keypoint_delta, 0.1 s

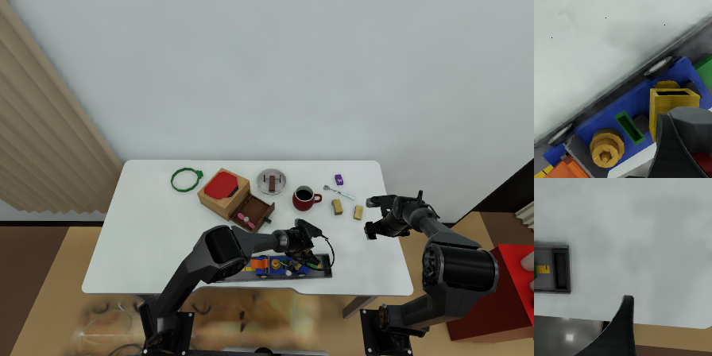R 356 867 374, 0 99 11, 100 -1 9, 74. L 97 956 336, 9 98 15, 83 1 -55, 28. Camera 1065, -1 82 57, 100 1 0

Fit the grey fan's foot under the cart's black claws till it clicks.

R500500500496500499505500500 L495502503481500505533501481
